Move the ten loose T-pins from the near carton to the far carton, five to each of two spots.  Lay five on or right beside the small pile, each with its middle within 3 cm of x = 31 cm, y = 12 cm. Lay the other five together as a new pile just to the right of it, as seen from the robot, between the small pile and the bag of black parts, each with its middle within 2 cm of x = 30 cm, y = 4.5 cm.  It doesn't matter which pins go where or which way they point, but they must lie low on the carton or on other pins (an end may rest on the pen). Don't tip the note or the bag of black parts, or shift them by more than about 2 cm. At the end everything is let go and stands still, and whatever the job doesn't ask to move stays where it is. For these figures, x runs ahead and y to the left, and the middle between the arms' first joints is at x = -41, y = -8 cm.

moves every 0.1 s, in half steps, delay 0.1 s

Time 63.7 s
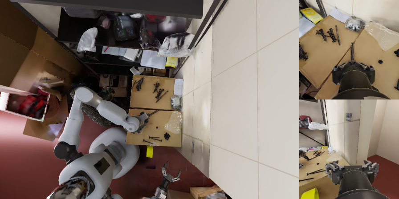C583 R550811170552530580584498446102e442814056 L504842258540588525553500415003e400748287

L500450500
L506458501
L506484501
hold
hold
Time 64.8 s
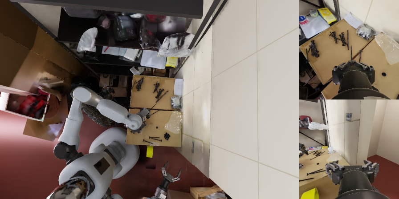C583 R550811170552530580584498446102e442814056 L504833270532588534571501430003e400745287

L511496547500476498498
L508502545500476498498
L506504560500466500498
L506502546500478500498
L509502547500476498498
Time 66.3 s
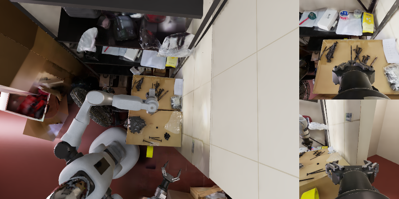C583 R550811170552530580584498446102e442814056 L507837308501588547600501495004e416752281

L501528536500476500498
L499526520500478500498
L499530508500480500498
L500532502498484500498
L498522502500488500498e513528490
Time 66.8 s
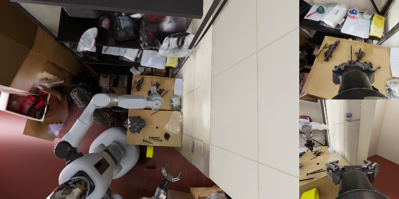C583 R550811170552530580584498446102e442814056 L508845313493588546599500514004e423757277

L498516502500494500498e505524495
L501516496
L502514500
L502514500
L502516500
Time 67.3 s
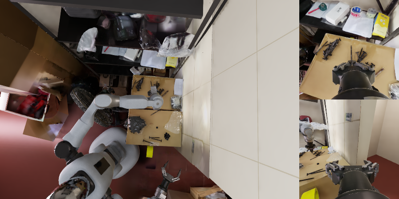C583 R550811170552530580584498446102e442814056 L507849313491589546598501518004e424761276

L502510500
L502506500500500500514
L502504500500500500508
L502504500500500500505
hold
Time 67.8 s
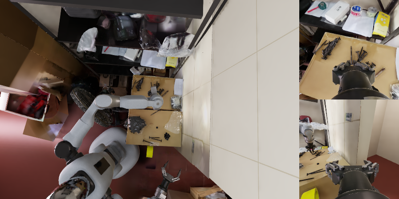C583 R550811170552530580584498446102e442814056 L507851313491589545598501518012e424762276

hold
hold
L502484500500510500500
L502466500500520500500
L504448483502530500505
L507442463502536500505
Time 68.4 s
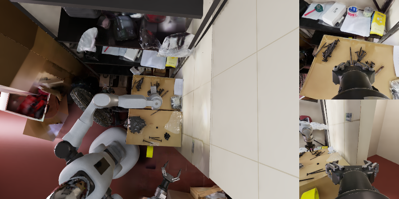C583 R550811170552530580584498446102e442814056 L507847313495589546600501509012e421760278

L510450440500542498500
L507458436500542498500
L506468430500540500500
L510470426500540500500
L508476426500540500500e479468507
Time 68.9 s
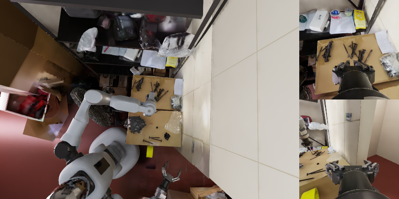C583 R550811170552530580584498446102e442814056 L509836299511589545597501474016e412753283

L508478426500540498500e479468507
L504484427500540500500
L504490427502540500500
L506494426502540500500
L504496427500538500500
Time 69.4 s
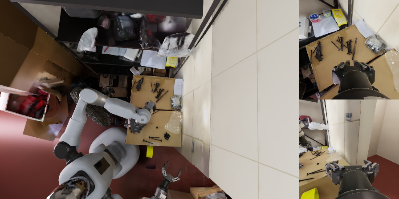C583 R550811170552530580584498446102e442814056 L512833280527588538581501442016e408748285

L500496458500522500500
L499502466500518500500
L503506465500520500500
L501508464500520500500
L500508472500516500500
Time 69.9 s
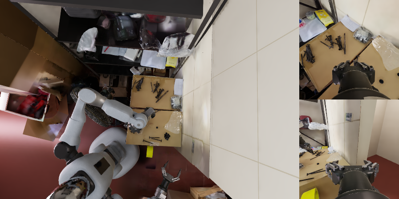C583 R550811170552530580584498446102e442814056 L513833268534589531566501425016e406747285

L499512478500514500500
L500512484500510500500
L498512486500508500500
L498510488500508500500
L498510488500508502500
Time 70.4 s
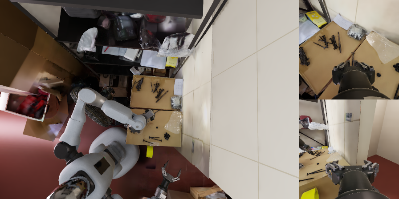C583 R550811170552530580584498446102e442814056 L513835263538588527558500419016e406748285

L498510488500508500500
L501506490500506500500
L497506496e500492500
hold
hold
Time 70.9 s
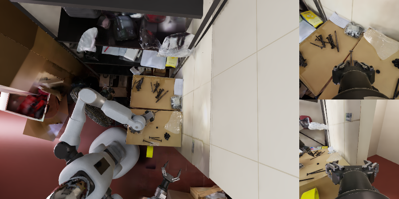C583 R550811170552530580584498446102e442814056 L513837261538589525554501416016e406748285

hold
hold
L500504500
L500510500
L500516500
L500518500
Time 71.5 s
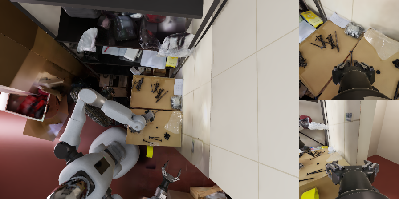C583 R550811170552530580584498446102e442814056 L513838261539589526554501416016e406748285

L498518502
L498512502
L498510500e502490498
L500508500e502488498
L500508502
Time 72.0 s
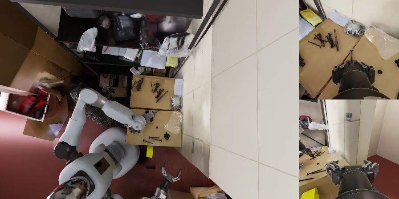C583 R550811170552530580584498446102e442814056 L513841261539589526554501416016e407748285

L500508502
L500508502
L498510500
L500500500
L500500500
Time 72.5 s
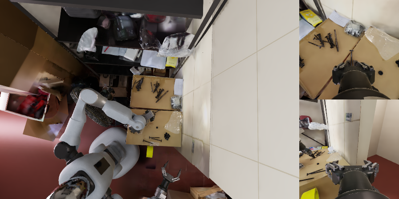C583 R550811170552530580584498446102e442814056 L514842262539588526554501416016e407748285

hold
hold
L498500500500500500485
L498500500500500500485
L500500500500500500492
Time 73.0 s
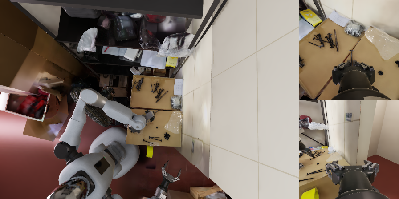C583 R550811170552530580584498446102e442814056 L514842262539589526554501416006e407748285

L500498500
L500474500
L500450500
L506458501
L504486499
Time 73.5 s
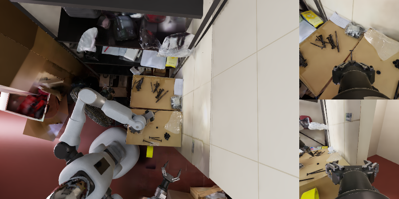C583 R550811170552530580584498446102e442814056 L514836262539589526554501416003e407746285

hold
hold
L496494517500490500498
L495484533500480500498
L500478557500470498498
L502478570502464498498
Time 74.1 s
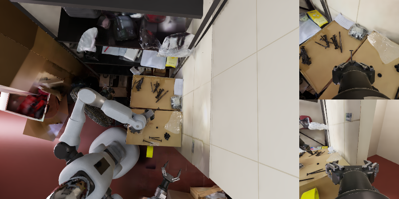C583 R550811170552530580584498446102e442814056 L513834266536589529562501422003e406745285

L501488550502476498498
L503494546500476498498e502514502
L499496561500468500498e506516499
L499500547500476500498
L501502546500476498498
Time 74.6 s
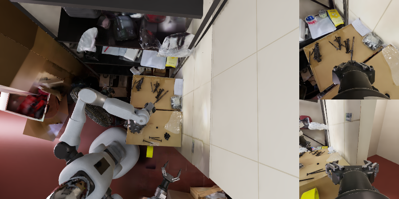C583 R550811170552530580584498446102e442814056 L512832281527588538580501440003e407746285

L497506561500468500498
L497502549500476500498
L499502549500476498498
L496506559500466498498
L499506547500476500498
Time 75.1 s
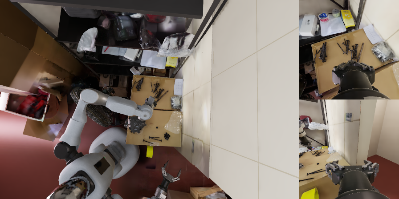C583 R550811170552530580584498446102e442814056 L510833294518588543592501460003e409748284

L501506546500476500498
L497510561500468500498
L497508549500476500498
L495508551500474500498
L496512559500466498498
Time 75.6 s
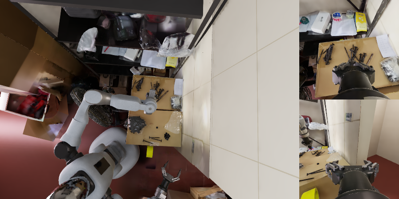C583 R550811170552530580584498446102e442814056 L509835306507588547598501482003e414750282

L497510547500476498498e517526494
L496518545500476500498e521532489
L498528543498470500498
L496526541500474500498
L495526525500478500498
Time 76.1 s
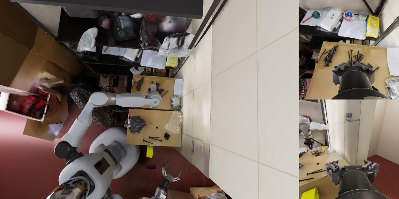C583 R550811170552530580584498446102e442814056 L508840317496588547600501506003e420756279

L499530508500482500498
L500532500500484500498
L499522504500488500498
L499516504
L498516502e498520500
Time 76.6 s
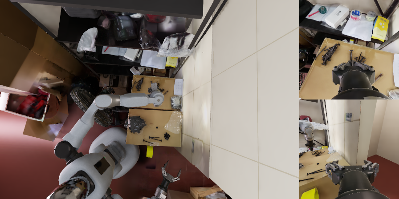C583 R550811170552530580584498446102e442814056 L508846319490588546598501519003e425760276

L500516500e498522500
L500518498
L500514502
L502510500
L504506499500500498514
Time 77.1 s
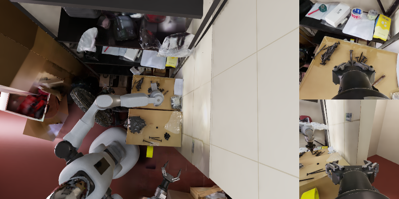C583 R550811170552530580584498446102e442814056 L507850320490588546598502519003e425763275

L504504501500500498511
L500504502500500500508
L500502502
hold
hold
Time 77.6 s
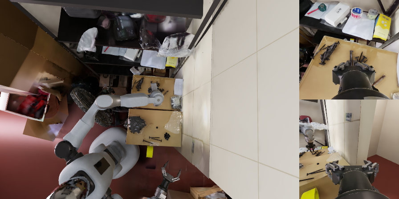C583 R550811170552530580584498446102e442814056 L507851320490588545598501519013e425763276

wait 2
L502480498500510500500
L501458496500520500500
L505440477502528498500
L509436452502536498500
L510450430500538500500
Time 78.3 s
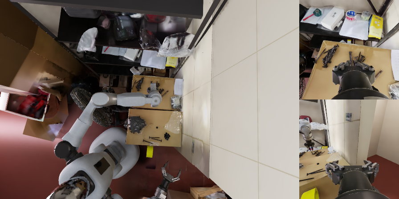C583 R550811170552530580584498446102e442814056 L508843317497588547600501505013e420759279

L510460428500536500500
L507476449500526500500
L507478449500526498500e483470508
L507480436500530498500e481466507
L503484447500524500500
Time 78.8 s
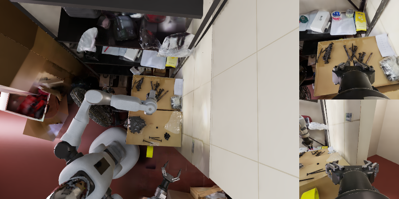C583 R550811170552530580584498446102e442814056 L510835302510588546597500477013e413753283

L502490443500524502500
L503488437500530502500
L507490447500524500500
L505490449500524498500
L505488439500530500500
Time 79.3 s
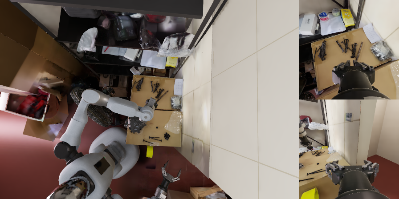C583 R550811170552530580584498446102e442814056 L512832288520589542590501456013e410749284

L505490447500524500500e496480501
L506490445500524498500e498480498
L503492435502530500500
L503494447502524500500
L503494447500524500500
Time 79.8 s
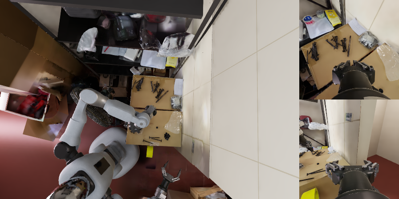C583 R550811170552530580584498446102e442814056 L513830273530588536577501436013e409746284

L505492437500530500500
L503494447500524500500
L502494445500524500500
L507492434500530500500
L506492445500524500500
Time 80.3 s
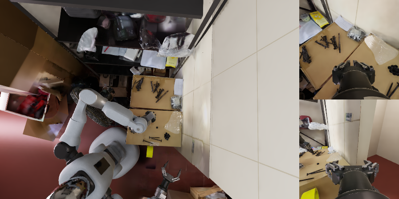C583 R550811170552530580584498446102e442814056 L515830259537589528560501420013e409745284

L507490447500522498500
L507490436500528498500
L504492443500524500500
L504494445502524500500
L507494436502530498500
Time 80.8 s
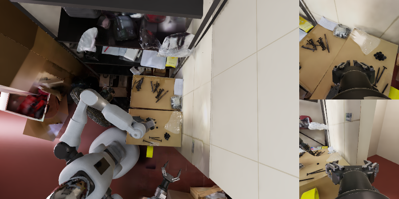C583 R550811170552530580584498446102e442814056 L516828244542589520541501409013e411744283

L504494445500524500500
L505496447500524500500
L507494434500530500500
L505496447500522500500e514474488
L505500447500522498500e516466486
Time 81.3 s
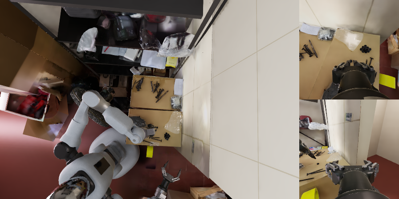C583 R550811170552530580584498446102e442814056 L518828229546589509518501402013e415743281

L504504441500530500500
L499506450500524502500
L502510459500518500500e518472483
L504514457500520500500e521466479
L503516465502520500500
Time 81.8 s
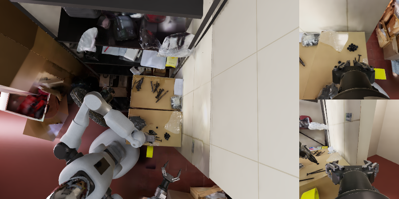C583 R550811170552530580584498446102e442814056 L519829215547588498497500400013e419737277

L503512475502514500500
L499516482500512500500e514472484
L500518484500510500500e513464480
L502514498502506500500
L503510493500506500500
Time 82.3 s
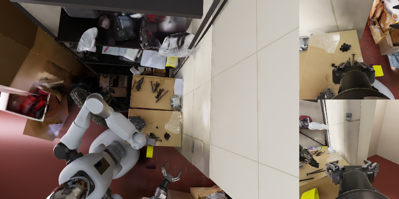C583 R550811170552530580584498446102e442814056 L519833208547588493484501401013e423732273

L501512494500506502500e510478484
L499514492500506502500e513470480
L501510496502506500500
L502506500
hold
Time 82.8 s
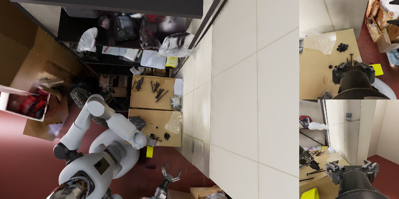C583 R550811170552530580584498446102e442814056 L519835206546588491479501402013e425729271

Le501488494
Le501488494
hold
hold
hold
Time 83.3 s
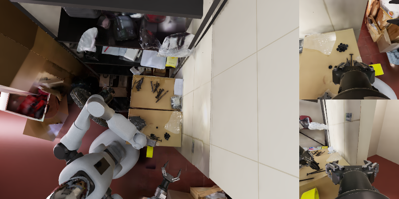C583 R550811170552530580584498446102e442814056 L519836206546588491478501402013e426728270

L500506500
L500512500
L498516498
L498518498e507490491
L498518498e508488489
L498508500
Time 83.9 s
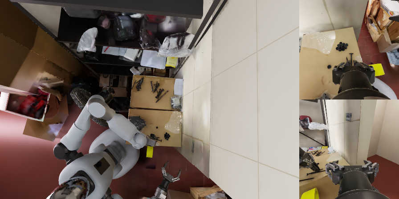C583 R550811170552530580584498446102e442814056 L519839206546588490479501402013e427728269

L498506502
L500506500
L500508500
L500510498
L500510498
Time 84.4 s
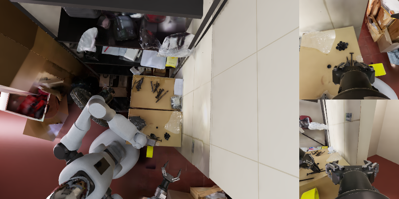C583 R550811170552530580584498446102e442814056 L519840206546588491479501402013e427728269

L498510498
L500500500
L500500500
hold
hold
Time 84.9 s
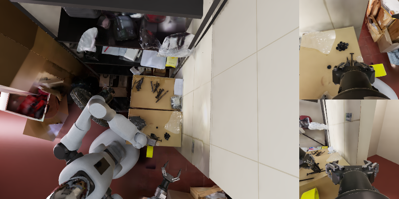C583 R550811170552530580584498446102e442814056 L520840206546588491479501402013e428728268

L498500498500500498487
L498500498500500498487
L498500500500500500494
hold
L500476502
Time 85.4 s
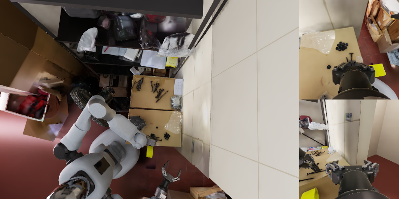C583 R550811170552530580584498446102e442814056 L520840206546588490479501402003e427727268

L500452500
L506458499e491466491
L504484497e499482492
hold
hold
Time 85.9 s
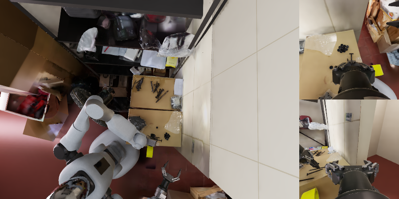C583 R550811170552530580584498446102e442814056 L520834206546588491479501402003e426722268

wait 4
L498484514500490500498
L498468529500482500498
L501462550502474498498
L499466563500470498498
L497478549500478500498
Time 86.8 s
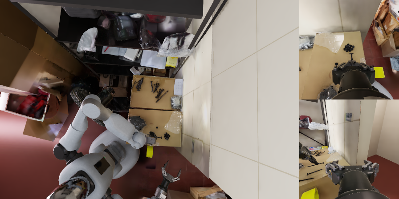C583 R550811170552530580584498446102e442814056 L519829214547588498494501400003e422720269

L498488555502478500498
L497494565500472500498
L496496559500476500498
L498496557502476500498
L497498567502472500498
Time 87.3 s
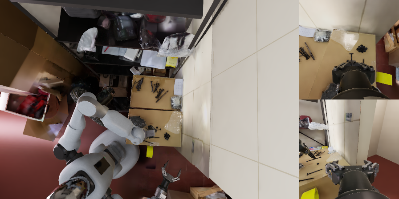C583 R550811170552530580584498446102e442814056 L518827228546588508516500401003e417718271

L498498559500476498498e481524523
L499500561500476498498e482532527
L497502563500472500498
L499500553500476500498
L500500557500476500498e487532520
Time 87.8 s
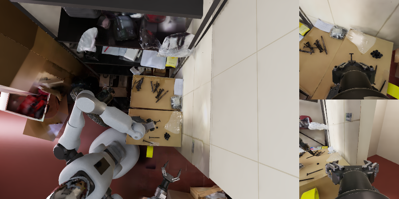C583 R550811170552530580584498446102e442814056 L517827244543588519538501408003e413722275

L494504570500472500498e484544527
L498504555498476498498
L499502553500476498498
L497502565500472500498
L496502557500476500498e491548520
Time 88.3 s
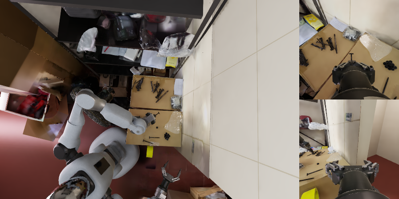C583 R550811170552530580584498446102e442814056 L515828259538588528558501418003e411728279

L496506559500474500498e489560524
L497508561498470500498
L500502557500476500498
L500500559500476498498e493536511
L495506567500472500498e494546513
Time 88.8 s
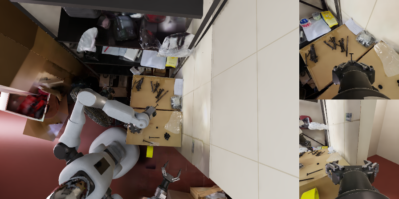C583 R550811170552530580584498446102e442814056 L514829274531588536575501434003e410736282

L496506557498476500498
L500502557500476498498
L497502567500470498498
L494506557500474500498e505530503
L496506559500474500498e507534503
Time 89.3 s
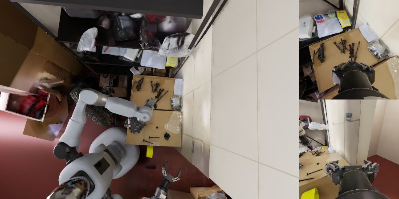C583 R550811170552530580584498446102e442814056 L512831289522588542588501453003e410743283

L497508565498470500498
L496504559500476500498
L496504557500476500498
L495508565500470500498
L496506557500474500498
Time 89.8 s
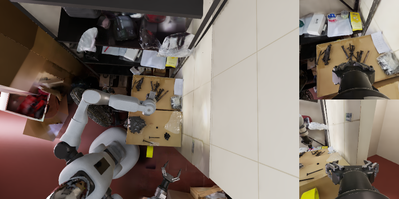C583 R550811170552530580584498446102e442814056 L511833304511588545597501474003e412748283

L494508557500476500498e514528496
L495512565500470498498e521532491
L494514555500474498498
L494520555500474500498
L495528553498472500498
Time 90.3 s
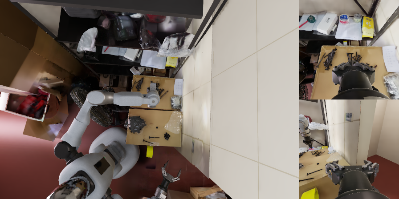C583 R550811170552530580584498446102e442814056 L509835318501588547600500496003e417753281

L493528549500474500498
L495528533500478500498
L498532514500482500498e524538484
L497534505500486500498e518538485
L496528503498488500498
